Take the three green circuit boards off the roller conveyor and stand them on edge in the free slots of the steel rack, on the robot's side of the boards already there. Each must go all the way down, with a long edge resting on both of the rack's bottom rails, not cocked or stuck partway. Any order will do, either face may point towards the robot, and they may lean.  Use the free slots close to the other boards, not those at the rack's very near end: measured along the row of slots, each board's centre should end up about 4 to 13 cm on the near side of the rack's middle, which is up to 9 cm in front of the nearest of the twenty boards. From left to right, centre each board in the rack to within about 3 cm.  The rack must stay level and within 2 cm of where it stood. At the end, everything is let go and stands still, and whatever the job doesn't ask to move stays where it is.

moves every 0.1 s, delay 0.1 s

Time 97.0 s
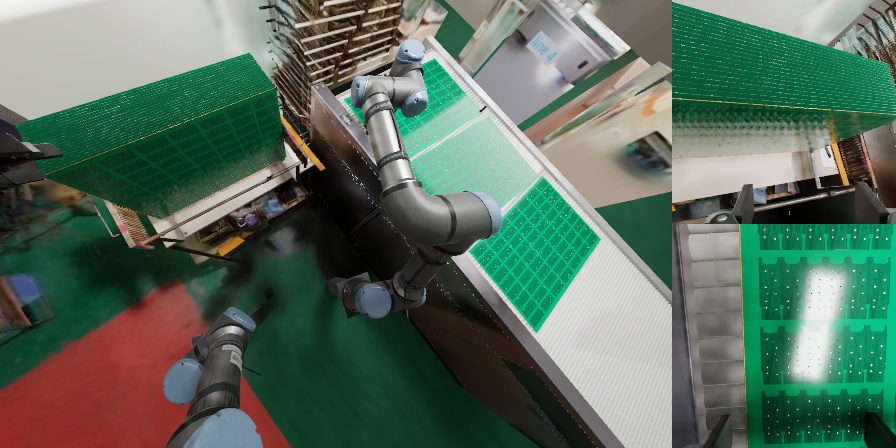C573 R572673404503600503581496558088 L390594298517571569577447536070

L504498509502499497500
L504498508501500497500
L503499508
L503499507501500498500
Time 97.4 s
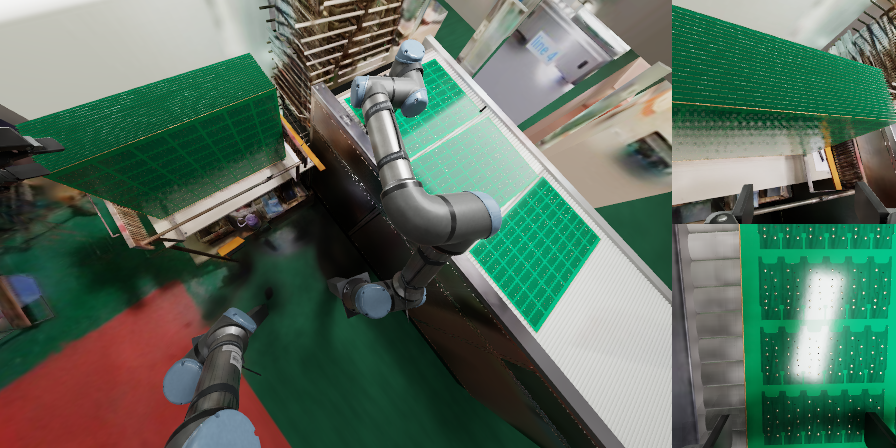C573 R572673404503600503581496558088 L391593300518569570575444536070

L503498507
L503497506502499498500
L502498505
L502498505
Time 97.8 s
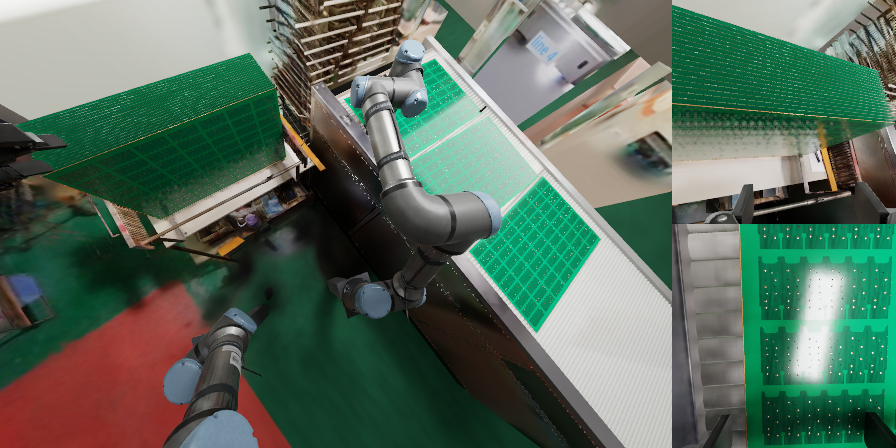C573 R572673404503600503581496558088 L391593301518568571574443536070

R500501500 L502499504
L502499504
L502499504501500498500
L502499504
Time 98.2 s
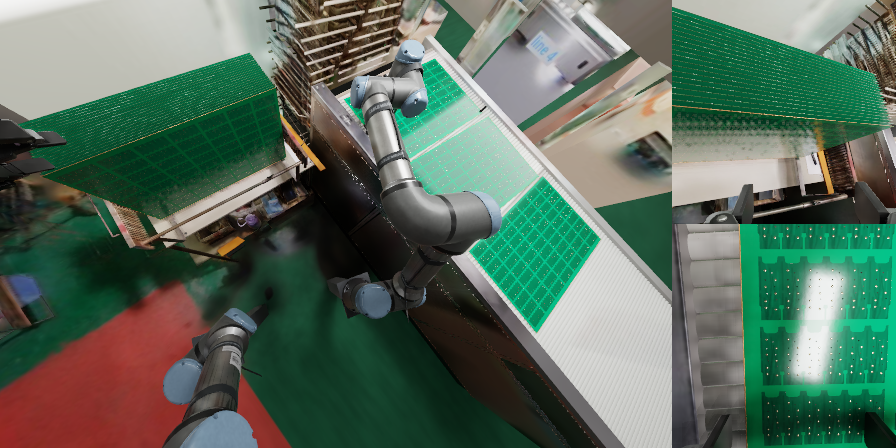C573 R572673404503600503581496558088 L392593302519568571573442536070

L502499505
L502499504
R500501500 L502500504
R500502500 L501500502
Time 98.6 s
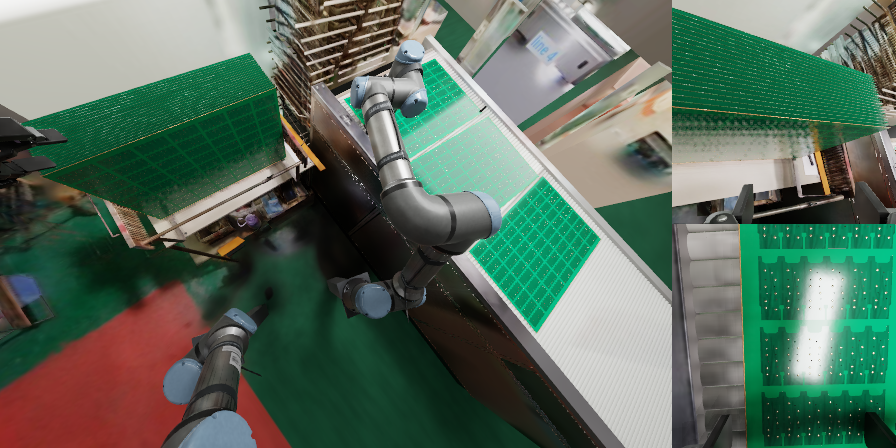C573 R572673404503600503581496558088 L392592303520567572573441535070

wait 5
R500501500
R500502500
R500502500
R500502499
R500502499
R500502499
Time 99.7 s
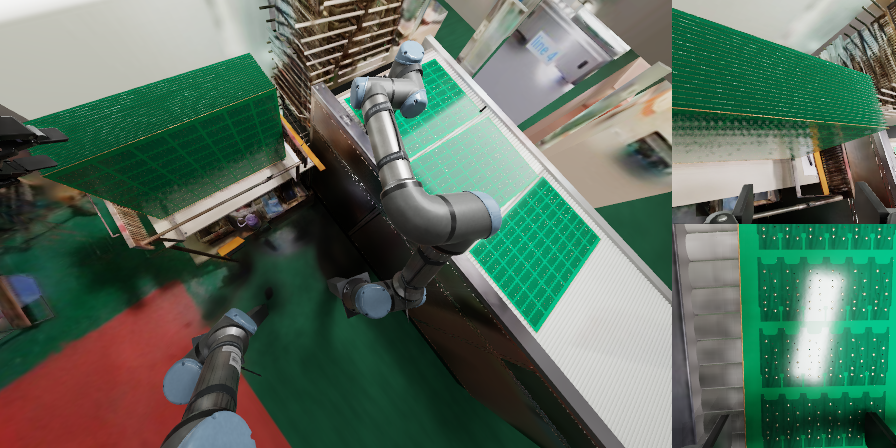C573 R572673404503600503581496558088 L392592304520567572573441535070

R500502499
R500502499
R500502499
R500502499
R500502499
R500502499
R500502499
R500502499
R500502499
R501501498499504500500
R501499497499508500500
R501499497499508500500
R501499497499506500500
R501499499500504500500
R502499500
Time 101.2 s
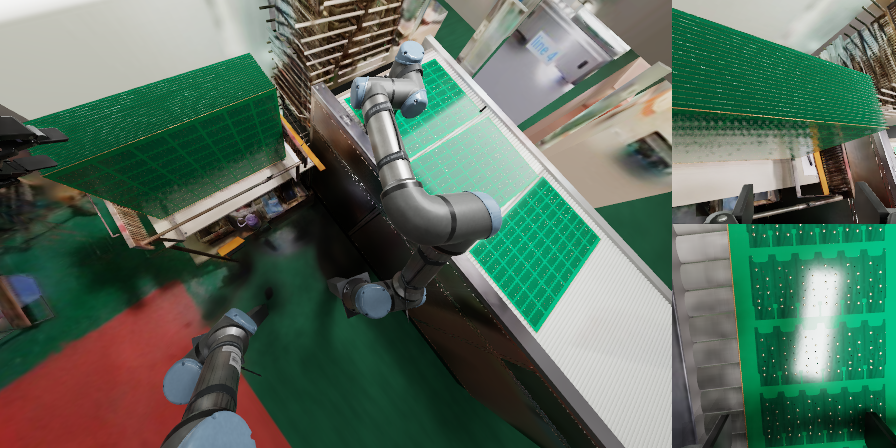C573 R572673404503600502585496553088 L392592304520567572573441535070

R503499501
R504499502
R505499503
R506499504
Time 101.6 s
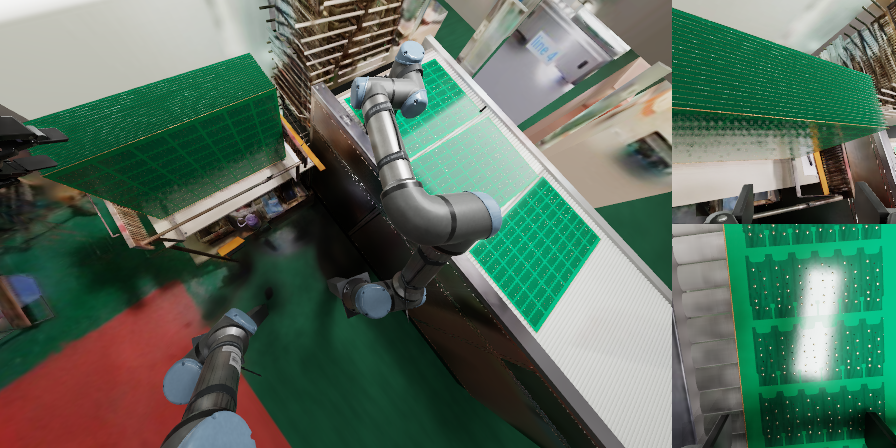C573 R572673404503600502585496553088 L392592304520567572573441535070

R507499505
R508499505
R508499505
R509499505
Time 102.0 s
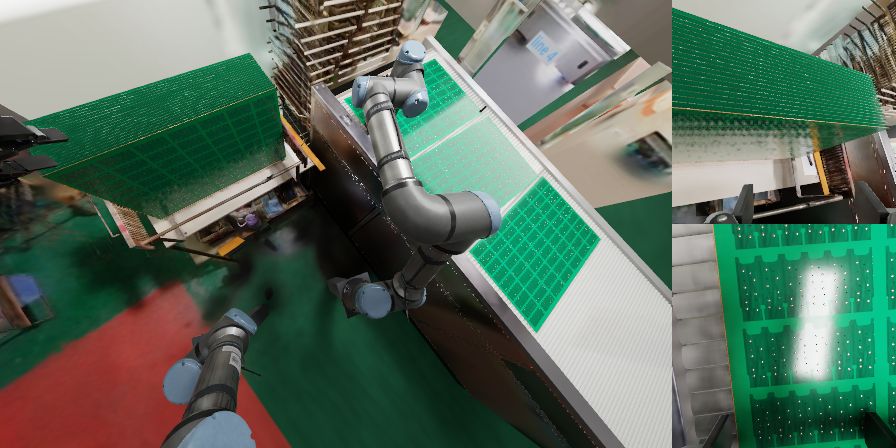C573 R574673405503600503585496552088 L392592304520567572573441535070

R509499505
R509499505
R509499505
R509499506
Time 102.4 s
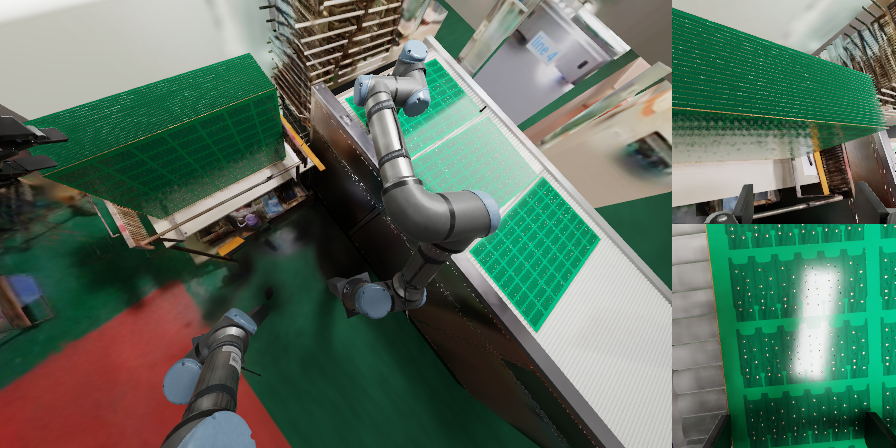C573 R575673406503600503585496552088 L392592304520567572573441535070

R509499506
R509499506
R509499506
R509499506
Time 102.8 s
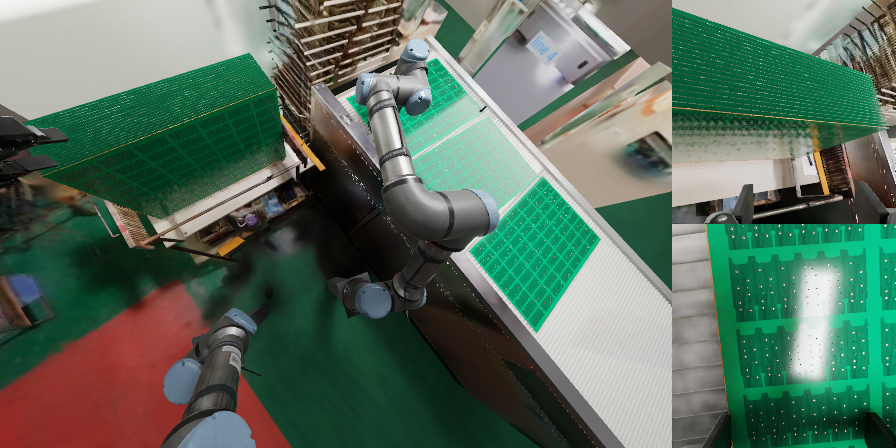C573 R577673408503600502585496552088 L392592304520567572573441535070

R509499505
R509499505
R508499504
R507499504
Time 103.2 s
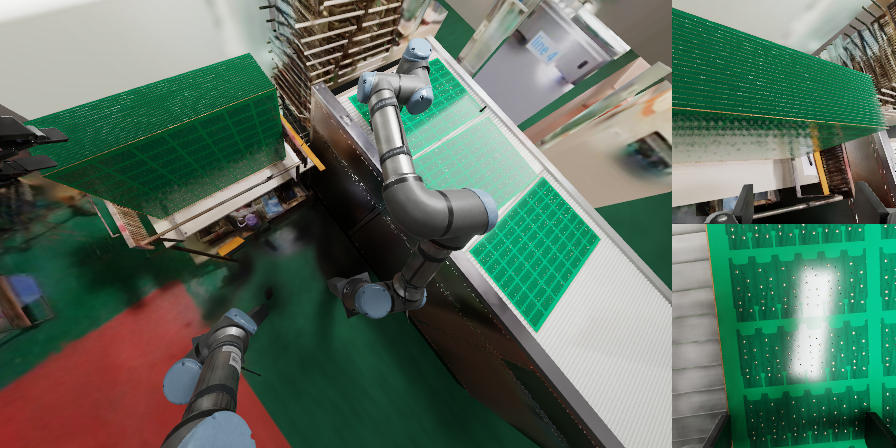C573 R579673409503600503585496552088 L392592304520567572573441535070

R507499504
R506499503
R506499503
R506499503
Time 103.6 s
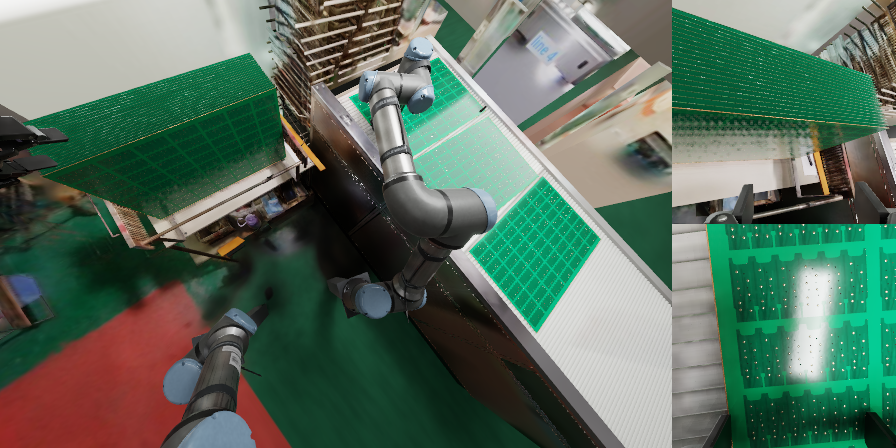C573 R580673410503600502585496552088 L392592304520567572573441535070

R506499503
R506499503
R505499503
R505499503
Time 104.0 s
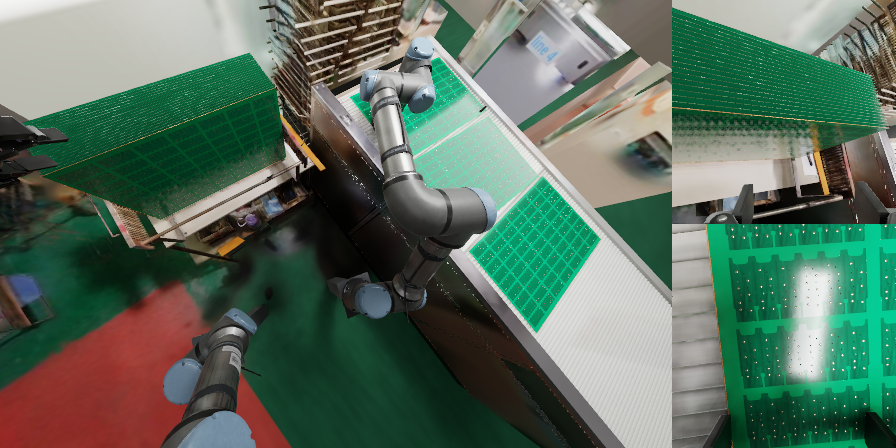C573 R581673410503600502585496552088 L392592304520567572573441535070

R505499503
R505499503
R505499502
R505499502
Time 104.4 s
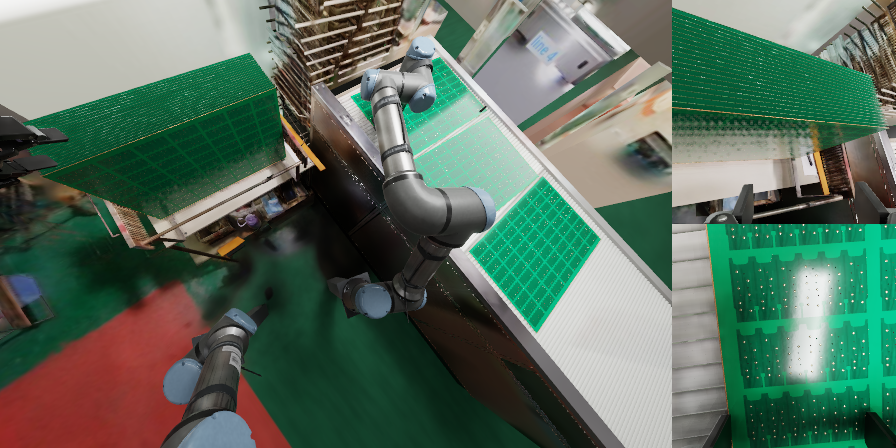C573 R582673411503600502585496552088 L392592304520567572573441535070

R505500502
R505500502
R504500502
R504500502
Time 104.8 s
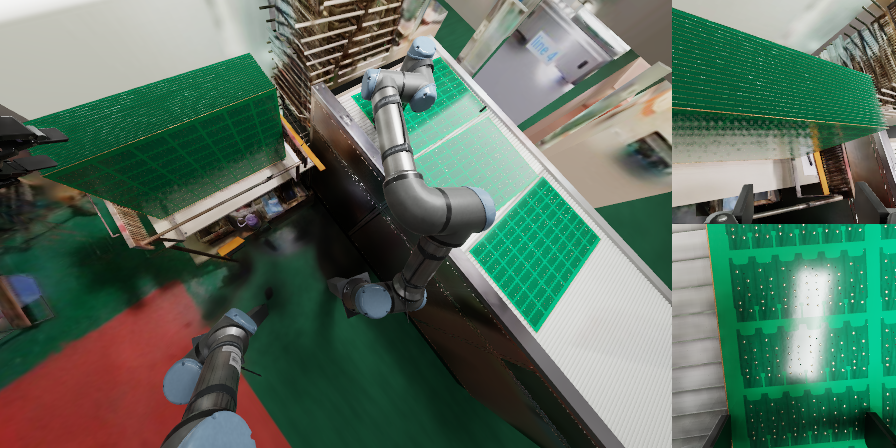C573 R582673411503600503585496552088 L392592304520567572573441535070

R504500502
R504500502
R503500501
R503499501
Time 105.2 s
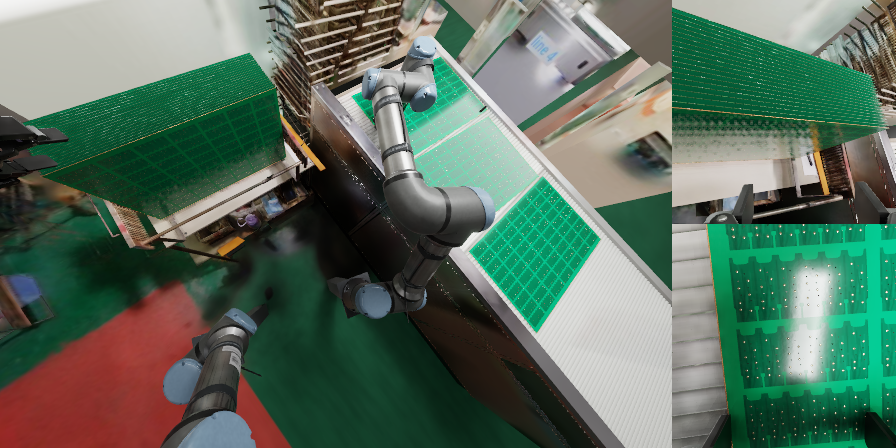C573 R583673412503600502585496553088 L392592304520567572573441535070

R503499501
R503499501
R503499501
R503499501
R503499501
R503499501
R503499501
R503499501
R503499501
R503499501
R503499501
R503499501 L502498506502499498500
R503498502 L504496511503499496500
R503498502 L504496512503499496500
R503495502500501500500 L505495515503499494500
R503492501500502500500 L506495517503499494500
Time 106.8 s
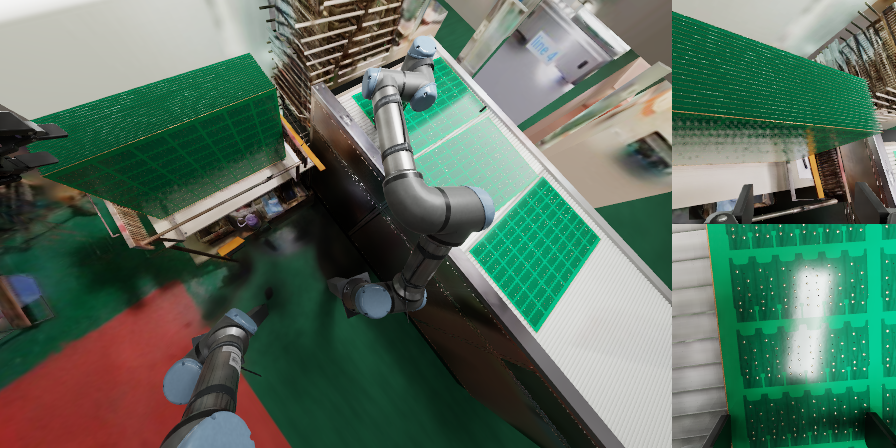C573 R583673412503600502585496553088 L393591306521565573571438534070

R503492501 L505496514503499495500
R503490501504502502500 L506495516503499494500
R503489502507502503500 L506494518504498494500
R503490502507501503500 L505496515503499495500
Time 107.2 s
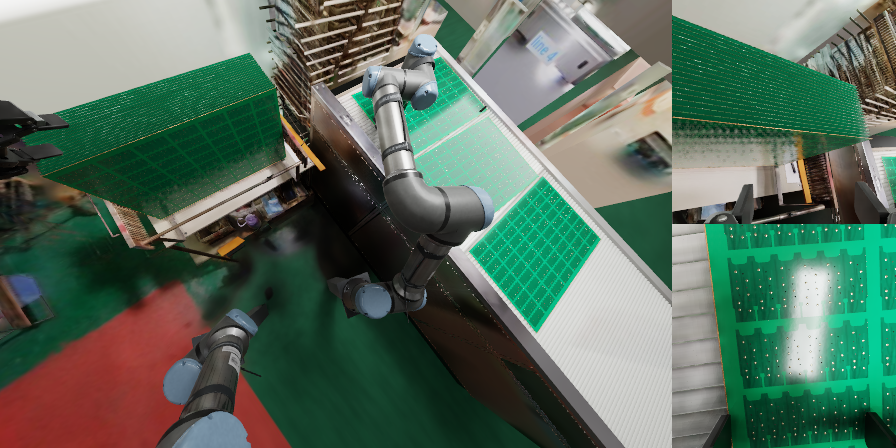C573 R582673412502600502586497552088 L394590309523562575568434533070

R503488502509501504500 L506495517503499494500
R503487503510500505500 L506495518503499494500
R503489502509500504500 L505496515503499495500
R503489503510500505500 L506495516503498494500
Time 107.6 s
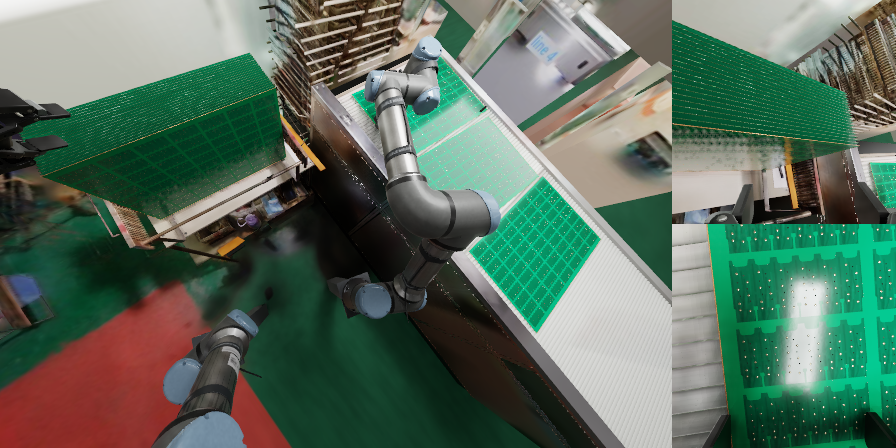C573 R582671412499600509586497551088 L396589313525558577564430532070

R504489503511500506500 L506495518504498494500
R504490502509500505500 L505497515503499495500
R504490502510500505500 L506497517503499494500
R504489503511500505500 L507497518504499494500
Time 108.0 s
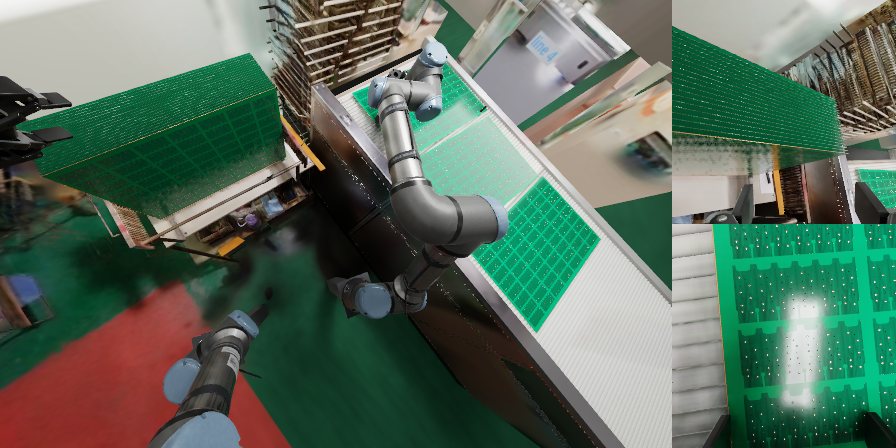C573 R582670412494599516586497551088 L397587317527555579560427531070

R503490502509500504500 L506498515503499495500
R503489503510500504500 L506497517503499494500
R503489503511500505500 L507497518503498494500
R503490502509500504500 L505498515503499494500
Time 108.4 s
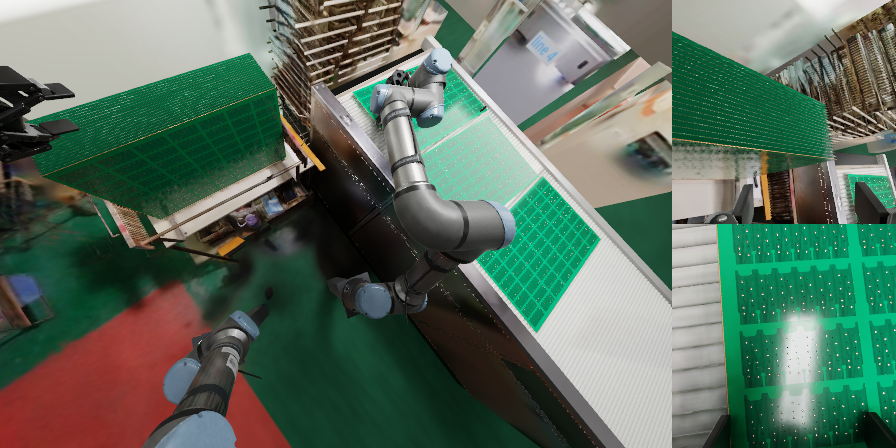C573 R582669413490597523586497551088 L399586321528552581557423529070

R503490502511500504500 L506498517503499494500
R504489502511500504500 L507499518504499494500
R504490502510500503500 L506499515503499495500
R503489502511500503500 L507499517503499494500
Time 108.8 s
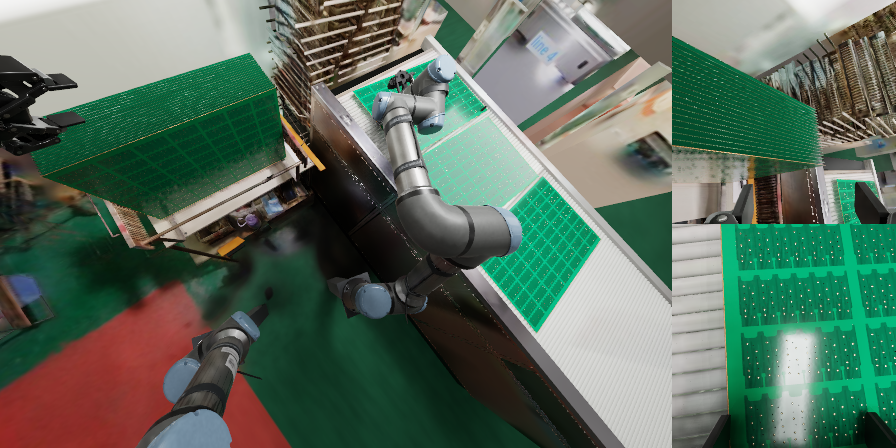C573 R582667413486594530586496551088 L400586325530548583553419528070

R503489503512499503500 L508499518504498494500
R503490503511499502500 L506500516503499495500
R503489503512498502500 L507500518503498494500
R503488503513498502500 L508500519503499494500
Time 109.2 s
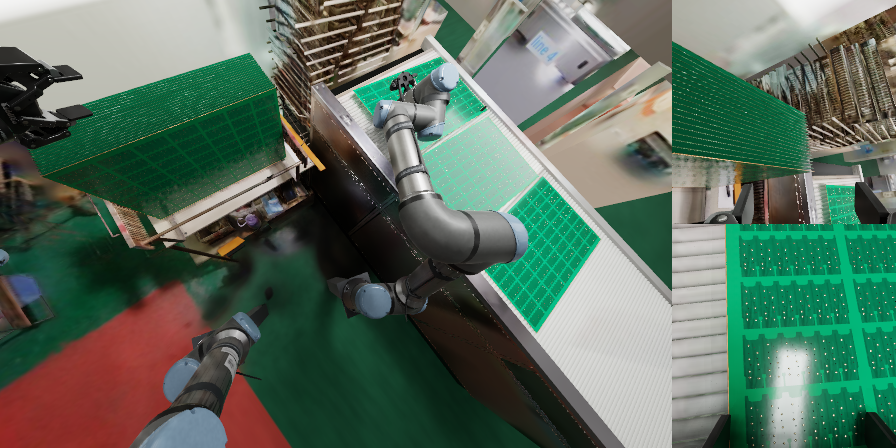C573 R582666413484591538585494552088 L402585329531544584549416526070

R504489503511498501500 L507501516503499495500
R503486503513498498500 L507501517503499494500
R503484503514497495500 L508501519504499494500
R503485502512497494500 L507501516503499494500
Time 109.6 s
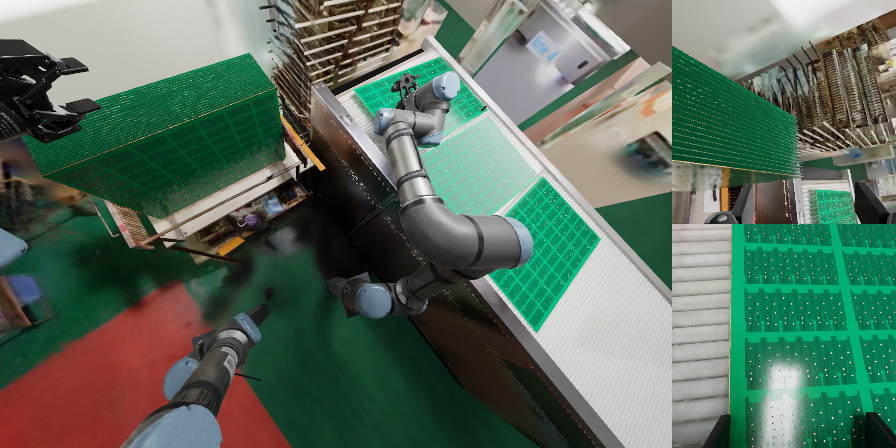C573 R582665414482587546584489553088 L403585333532540586544414524070

R502483502513496492500 L507501518503499494500
R502482502512496490500 L508501519503498494500
R502484502510496491500 L507502516503499495500
R501483502510496490500 L507502518503498494500
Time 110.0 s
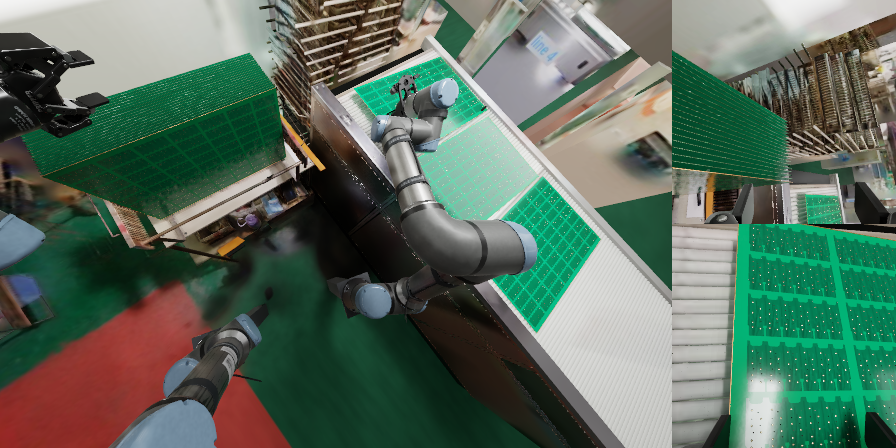C573 R582662414486583553581479554088 L405585337533536587540411522070

R501482502510496488500 L507502519504498494500
R501484501508497490500 L506502516503499495500
R501482501508498488500 L507502518503499494500
R501481501508498488500 L508502519503499494500
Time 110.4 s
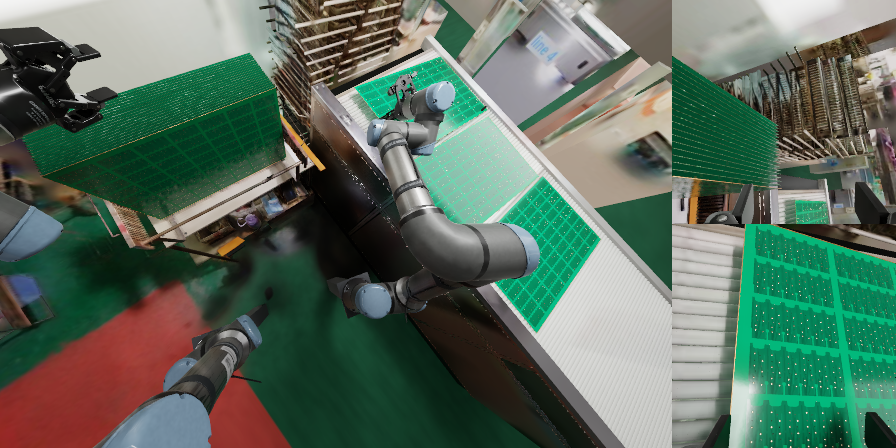C573 R582659415492581559577468555088 L407585341533532589536409520070

R501483501507499489500 L507502517503499495500
R501481501508499488500 L508502518503498494500
R501480501508499487500 L508501519504498494500
R501481500507499489500 L507501516503499495500
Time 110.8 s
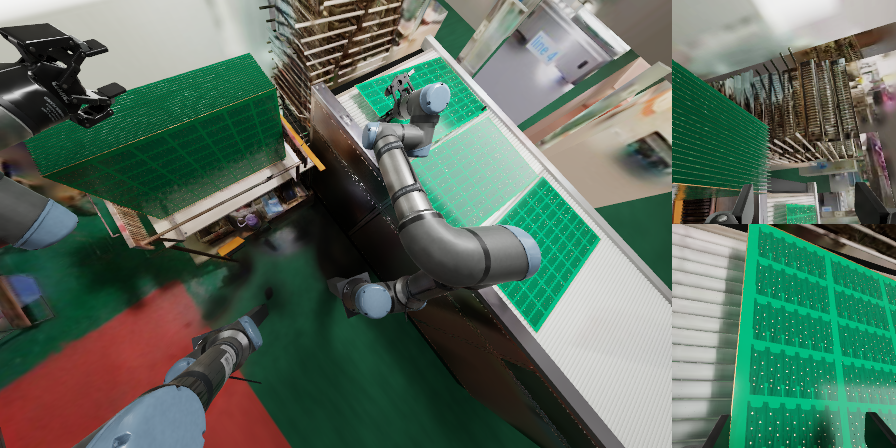C573 R581656415499578563573458554088 L409586345534528590531407518070

R502480500508500488500 L507501518504499494500
R502478500508500488500 L508501519504499494500
R502481500507500489500 L507501517503499495500
R502478500508500489500 L507501518503498495500
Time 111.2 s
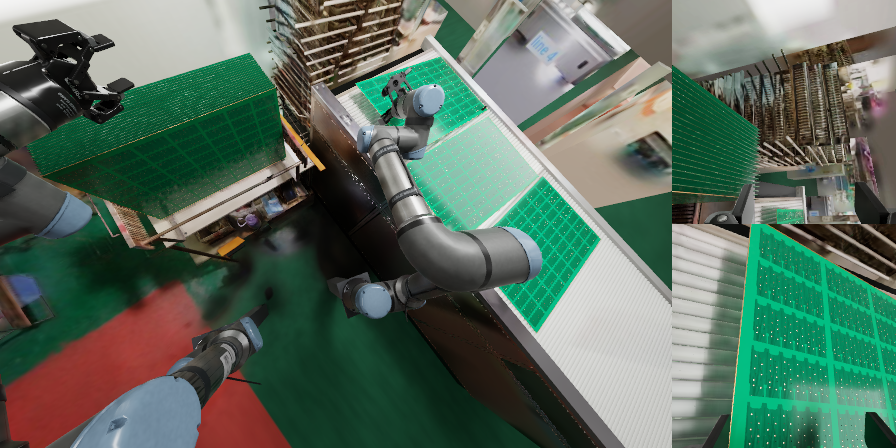C573 R581652415506574567568448551088 L410586350534524591526405515070

R502477500509501488500 L508501519503498494500
R502479500508501489500 L506501517503498495500
R502477500508501489500 L507501518503499494500
R502475500508501488500 L507501519504499494500
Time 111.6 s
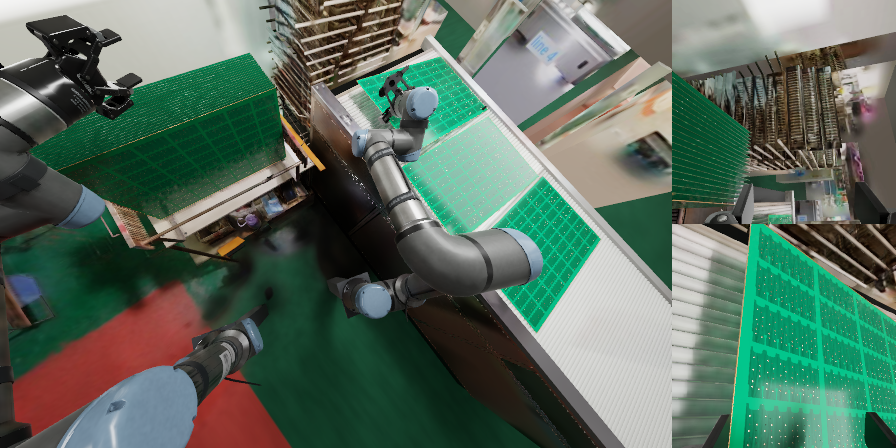C573 R582648415512569572563439548088 L412586354534520592522403513070

R502477500507501489500 L507501517503499495500
R503475500508501489500 L507501517503499495500
R503474500508501490500 L507501517503499495500
R504473501508501490500 L507501517503498495500
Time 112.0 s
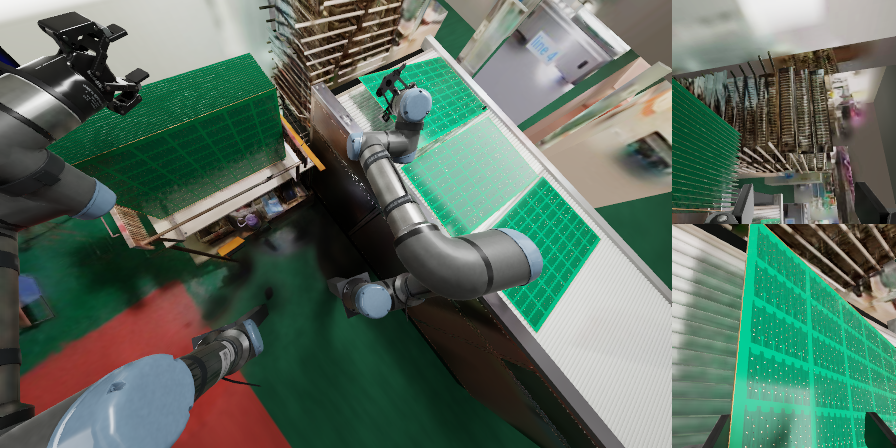C573 R582643415519563575557431543088 L414586358534516593517402511070

R504472501508501490500 L507501517504498495500
R504471501508501490500 L507501517504498495500
R504471501508501490500 L507501517504499495500
R504475501507501492500 L505501514503499496500
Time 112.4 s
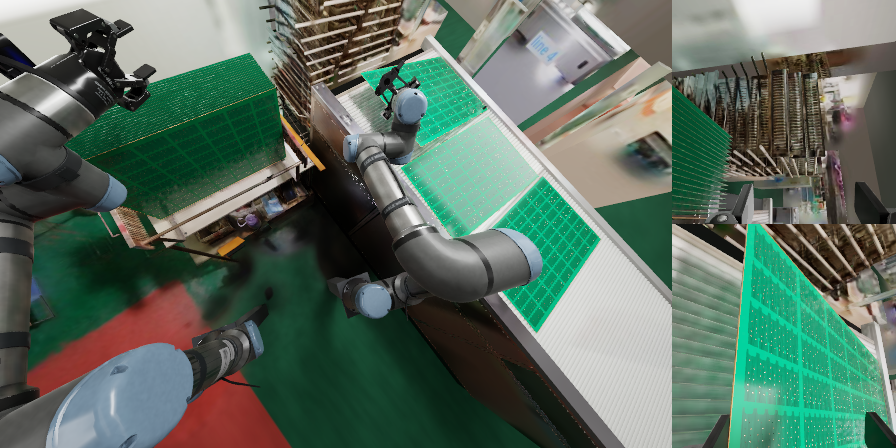C573 R583637416525556579552423538088 L415587362533512594513401508070

R504475501507501492500 L505501513502499496500
R504475501507501493500 L505501513502499496500
R504474501507501492500 L505501513502499496500
R504473501506500492500 L505501513502499496500
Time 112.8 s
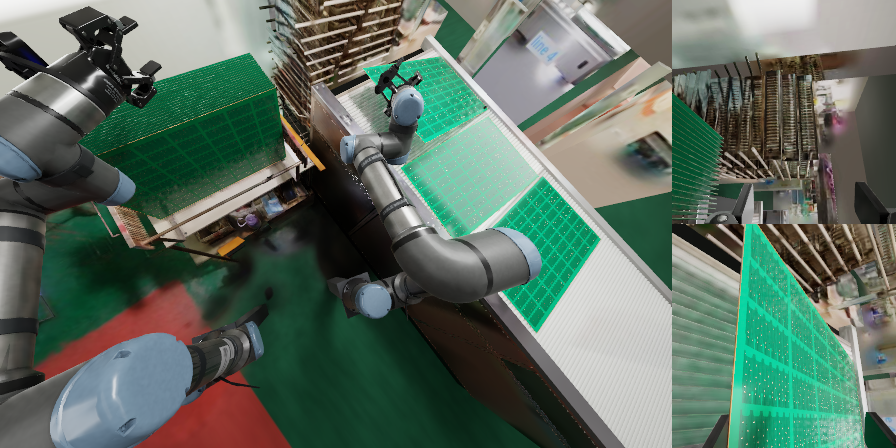C573 R584632416529550582547418534088 L417587365533509594510401506070

R504474501506500493500 L505501513502499496500
R504474502505500493500 L505501512502499496500
R504475502505500494500 L504500511502499496500
R504476502505500494500 L504500510502499497500
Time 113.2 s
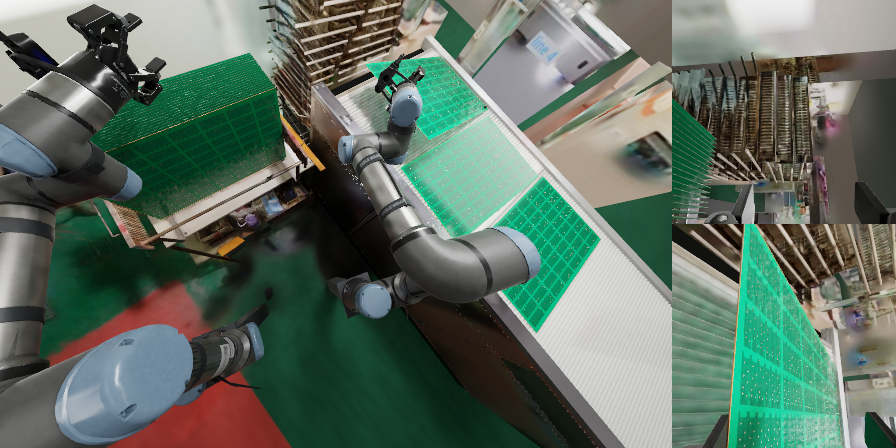C573 R584627417532545584542414530088 L418587368532506595506400504070

R504478502505500495500 L503500510502499497500
R503480502504500495500 L503501509502500498500
R502484502504500496500 L502501507
R502485502503500497500 L502501506501500498500
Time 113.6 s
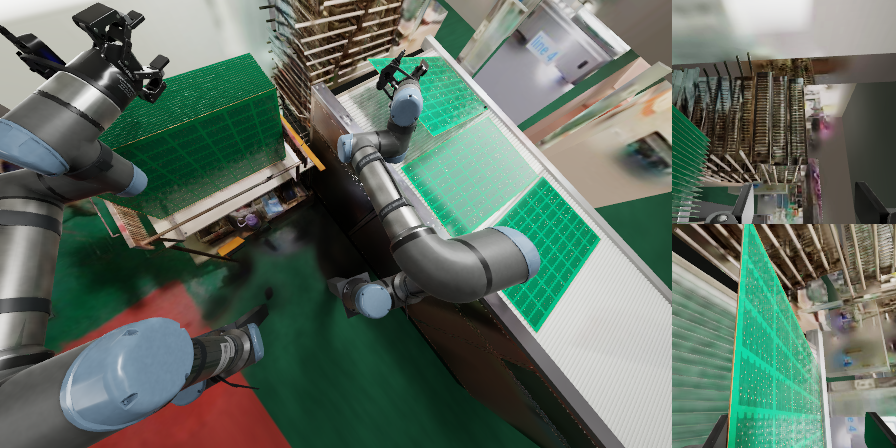C573 R585623417533541585538412527088 L419587370532504595504400503070

R502487501503500497500 L502501506
R502487501502500497500 L502500505
R502488501502500497500 L502500505501499498500
R502488501502500497500 L502500505
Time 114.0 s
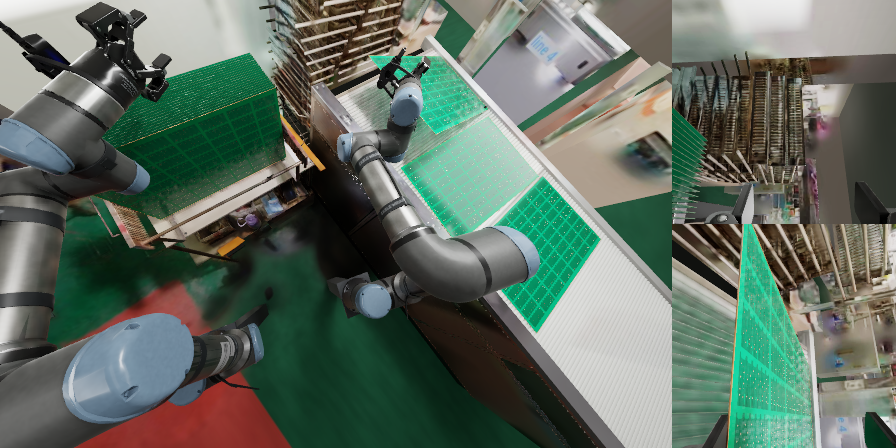C573 R586620417534538586536410526088 L419587371532503595503400502070

R502489501502500498500 L502501505
R501490501502500498500 L502501504
R501491501 L501501504
R501491501502500498500 L501501504
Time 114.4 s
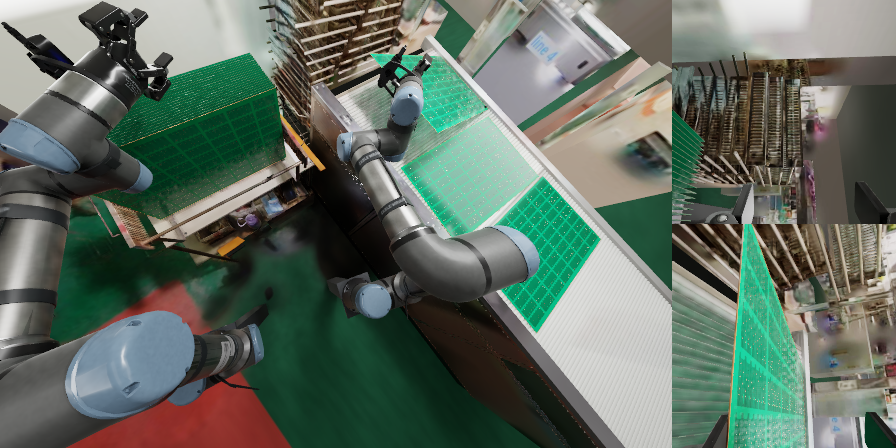C573 R586619417535537586534409525088 L420587372531502595502400502070

R501492501 L501500503
R501492501 L501500503501500499500
R501492501 L501500503
R501493501502500499500 L501500503
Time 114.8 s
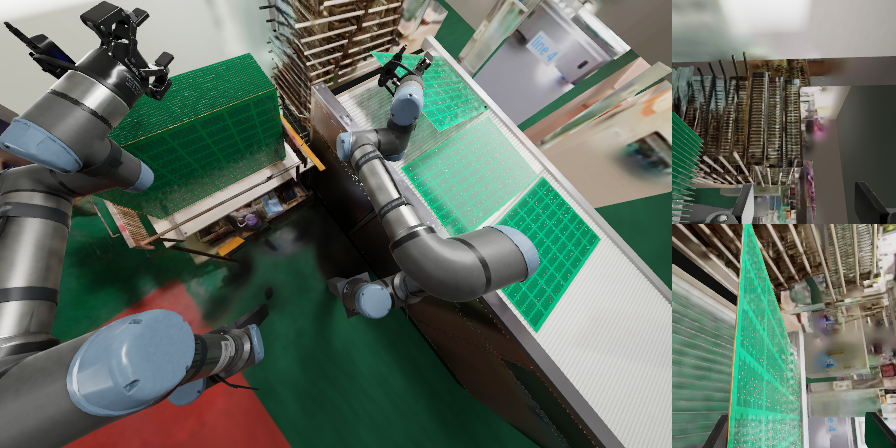C573 R586617417535535587533409524088 L420587372531502595502400501070

R501493501 L501501503
R501493501502500498500 L501501503
R501493501 L501501503
R501493501 L501500503500500499500
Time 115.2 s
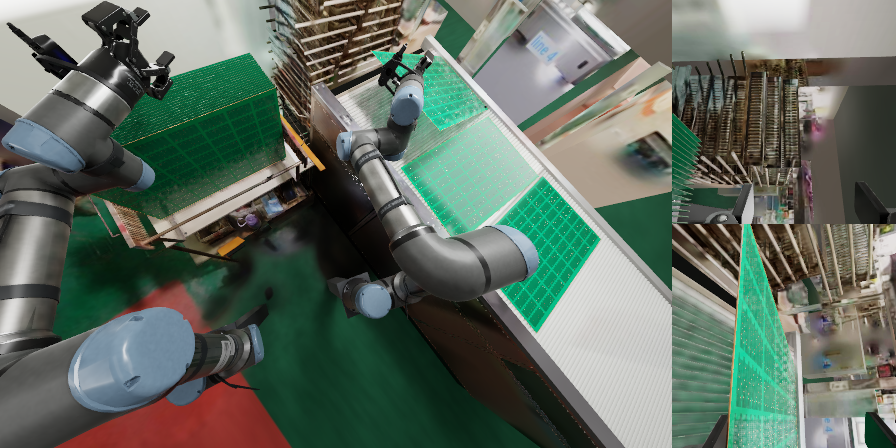C573 R586616418536534587532408523088 L420587373531501595501400501070

R501493501 L501500503
R501492501501500499500 L500500503
R501493501501500499460 L500500502
R501494501501500499460
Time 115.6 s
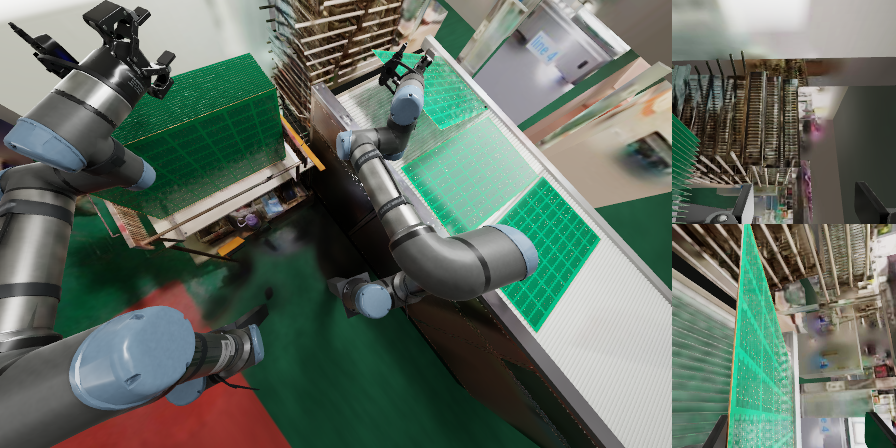C573 R587615418536533587531408523088 L420587373531501595500400501070

R501496500501500499460
R501496500
R500497500501500500460
R500498500500500500460
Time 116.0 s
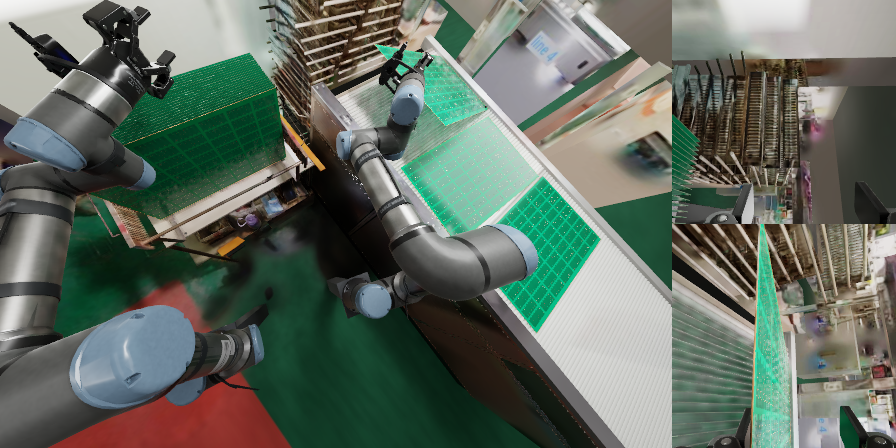C573 R587615418536533587530407522048 L420587373531501595500400501070

R500498500500500500460
R500498500500500500460
R500498500500500500463
R500499500500500500477
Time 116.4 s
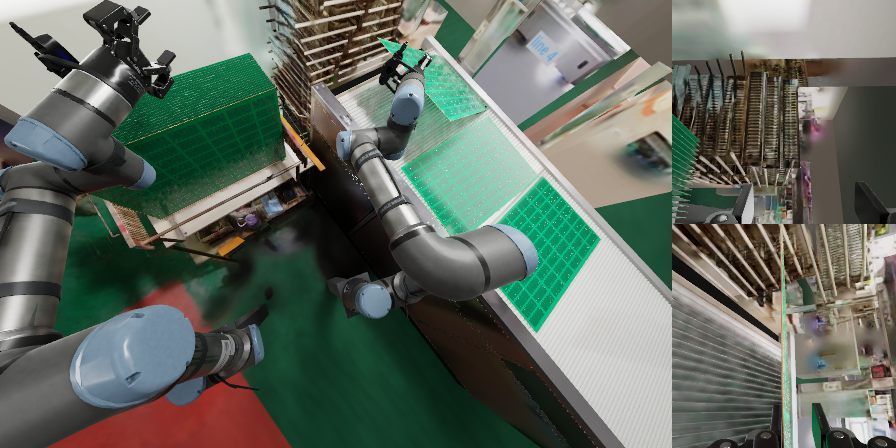C573 R587614418536533587530407522010 L420587374531501595500400501070

R500499500500500500490
R500499500500500500493
hold
hold
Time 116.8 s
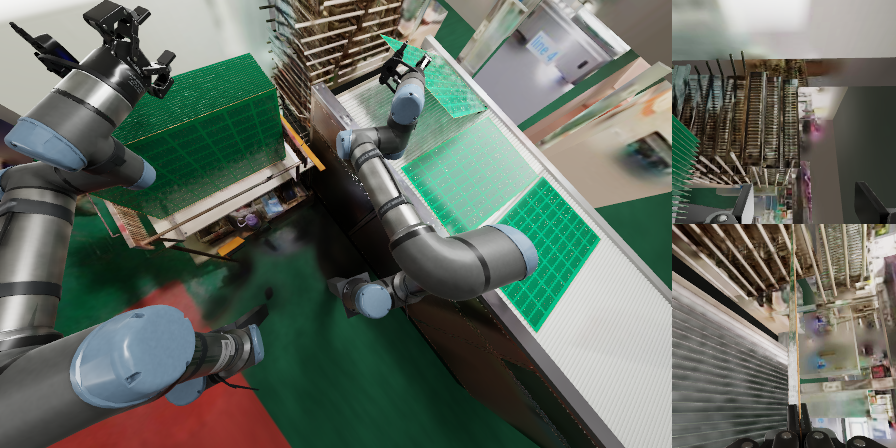C573 R587614418536532587530407522003 L420587374531501595500400501070

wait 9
R497499497501500498497
R493497495503500497497
R490496492506500492497
R487495491509500488497
R490496492508500489497
R489495492509501487497
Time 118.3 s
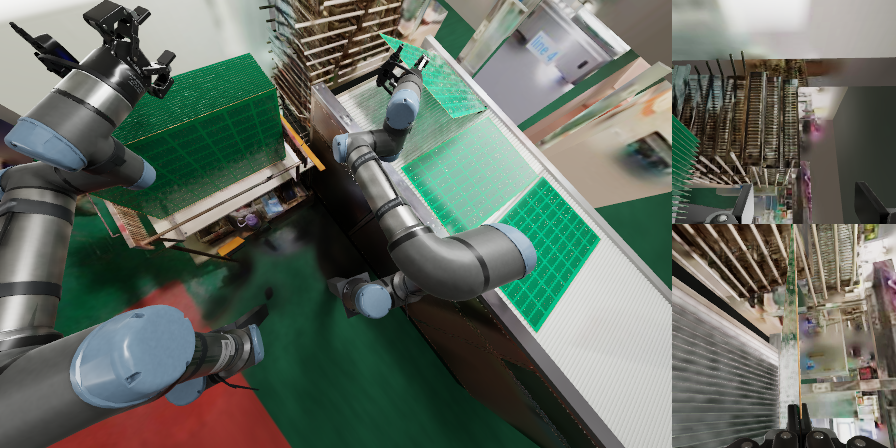C573 R584612416538525589524404517004 L420587374531501595500400501070

R489494493510501485497
R490490493511501484497
R490486493511500483497
R493488495509500487497
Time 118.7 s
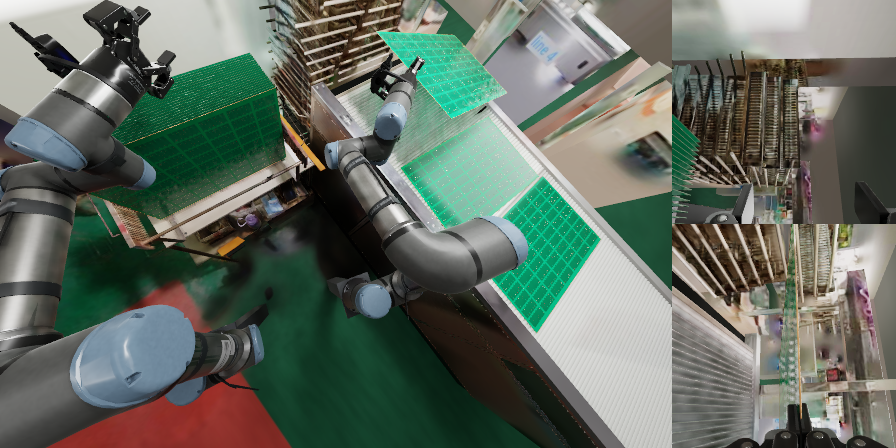C573 R582609414541512591512401508004 L420587374531501595500400501070

R495486496507500489497
R496484498506500491497
R497482499505500492497
R498484500504500494497
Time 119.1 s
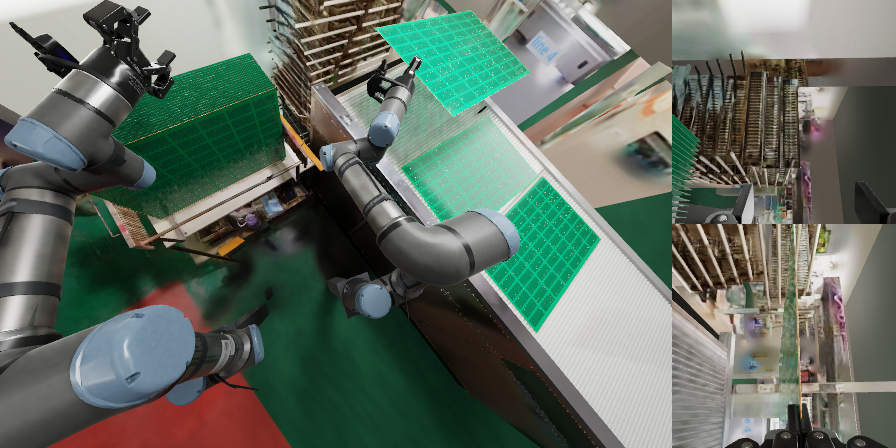C573 R581606413541503591503400502004 L420587374531501595500400501070

R499489501502500496497
R499495501
R499498501
hold
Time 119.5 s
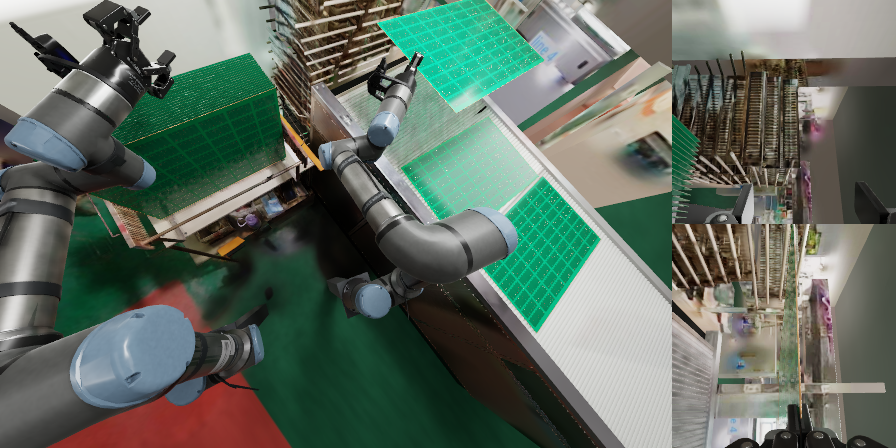C573 R580603413541500591500400500004 L420587374531501595500400501070

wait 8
R496499499500498501497
R482494495500493501497
R460487489501486500497
R434478478501477500497
